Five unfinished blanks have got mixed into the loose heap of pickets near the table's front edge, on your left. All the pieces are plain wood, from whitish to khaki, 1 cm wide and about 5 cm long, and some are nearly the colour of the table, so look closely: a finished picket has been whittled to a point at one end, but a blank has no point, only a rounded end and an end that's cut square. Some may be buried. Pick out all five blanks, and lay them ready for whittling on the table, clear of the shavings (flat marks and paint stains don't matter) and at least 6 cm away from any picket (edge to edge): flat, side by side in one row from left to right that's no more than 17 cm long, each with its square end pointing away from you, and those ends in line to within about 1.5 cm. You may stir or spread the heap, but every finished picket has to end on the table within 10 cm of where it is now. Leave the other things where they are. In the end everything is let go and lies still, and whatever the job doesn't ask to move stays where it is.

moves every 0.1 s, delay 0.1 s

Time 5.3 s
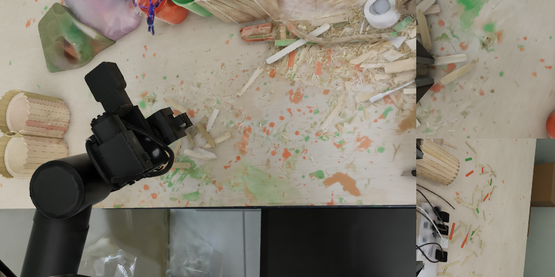C561 R530620308483556581597497523107e522614191 L390677278487596525589500546018e362612191

L499501501
L499502501
L499502501
hold
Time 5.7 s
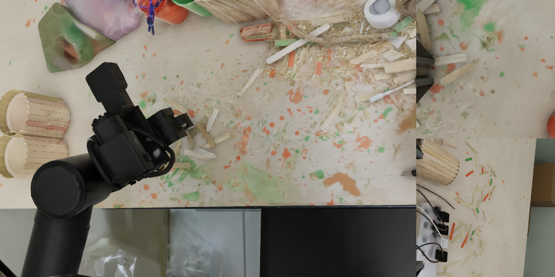C561 R530620308483556581597497523107e522614191 L390678278487596525589500546018e362612191

L499502501
L500500500
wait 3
L499500499500500500494
L497500499500500500494
L495500498500500500495
L495500498
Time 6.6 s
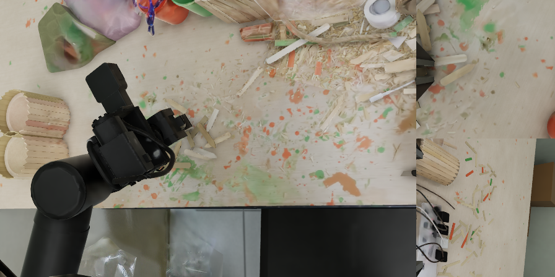C561 R530620308483556581597497523107e522614191 L390678278487596525589500546013e362612190

L494501498
L495501498
L495501499
L496501499
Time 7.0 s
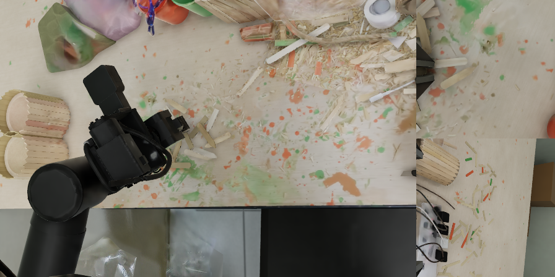C561 R530620308483556581597497523107e522614191 L389678277488596525589499546011e361611190

L497501500
L497501500
L497501500
L497501500
L497498500
L497494499
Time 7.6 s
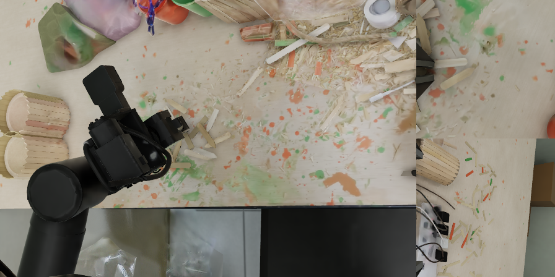C561 R530620308483556581597497523107e522614191 L389678277487596525589500546011e361611190

L498484500
L499476501
L498483503
L498494503
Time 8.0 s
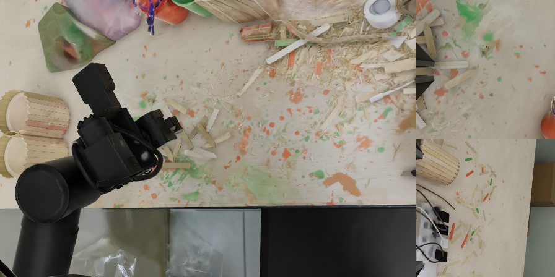C561 R530620308483556581597497523107e522614191 L388672277487596524589500546011e360610189

L498499501
L499499501
L499499501
L499499501
L499499501
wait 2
L499502500500499500507
L500504500500498500507
L500506500501497501505
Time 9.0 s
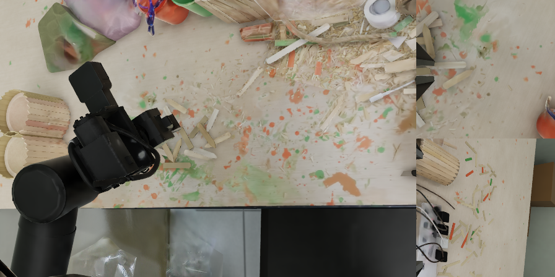C561 R530620308483556581597497523107e522614191 L388671277487596525588500547015e360610189

L501507499
L503506498
L502506498500498500500
L502507499501497500500
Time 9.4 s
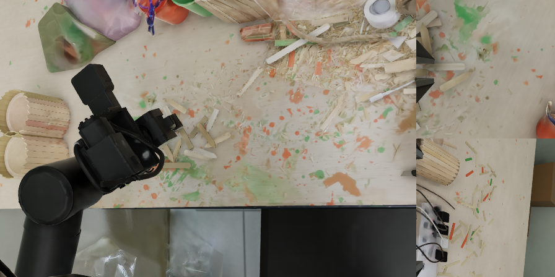C561 R530620308483556581597497523107e522614191 L387673277485595526587500549018e361611189

L503508498
L502508498500498500500
L502506498
L503505498
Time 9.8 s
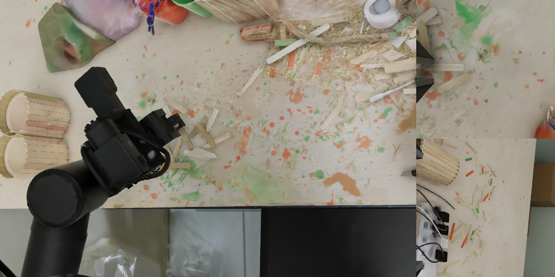C561 R530620308483556581597497523107e522614191 L387675277484595527585500552018e363611188

L502504498
L502504499
L502504499
L502503499
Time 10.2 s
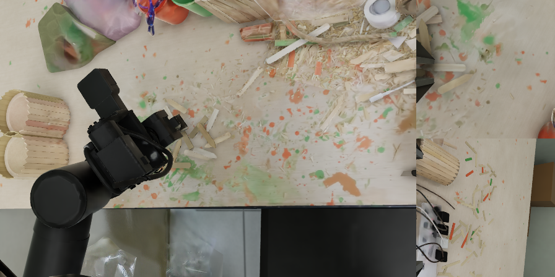C561 R530620308483556581597497523107e522614191 L387677277484595526585500552018e363611188

L502503500
L502503500
L502503500e496499501
L502502500e495499501
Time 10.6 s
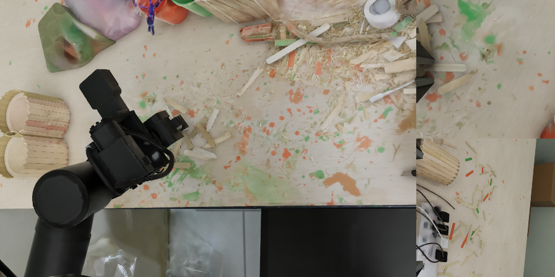C561 R530620308483556581597497523107e522614191 L387677277484595526585500552018e363611188

L501502499
L502503499
L500500500
hold
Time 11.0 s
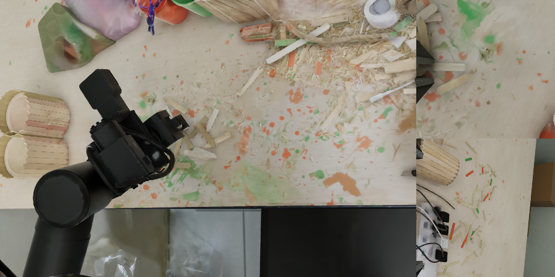C561 R530620308483556581597497523107e522614191 L388677277484595526585500552018e362611188

hold
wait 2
L500501500
L501502499
L501501499500500500489
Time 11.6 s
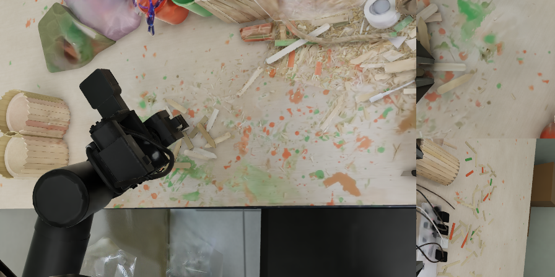C561 R530620308483556581597497523107e522614191 L387678277484595526585500552018e362611188

L501501499500500500489
L501501499500500500493
L501501499
L501498499
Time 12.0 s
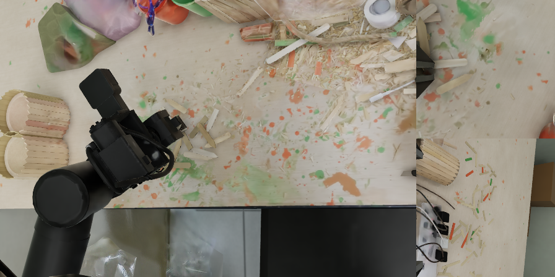C561 R530620308483556581597497523107e522614191 L387677277484595526585500552009e362611188

L501494499
L501488499
L500483500
L499489501
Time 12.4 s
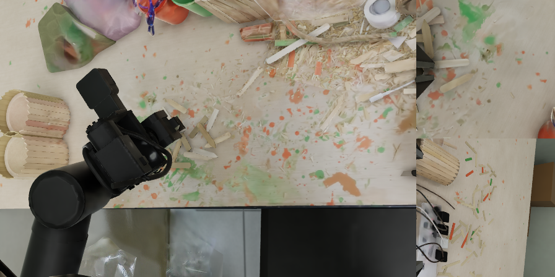C561 R530620308483556581597497523107e522614191 L388675277484595526585500552009e362610188

L499496501
hold
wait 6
L504494499501506500500
L508489498500512500500
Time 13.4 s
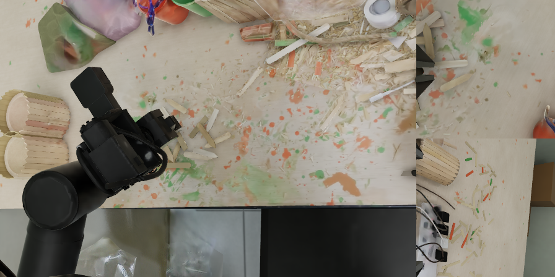C561 R530620308483556581597497523107e522614191 L388672277484595527586500551009e360610188

L516492495500523500500
L522497495501532500500
L524500493500537501500
L524500493500537501500
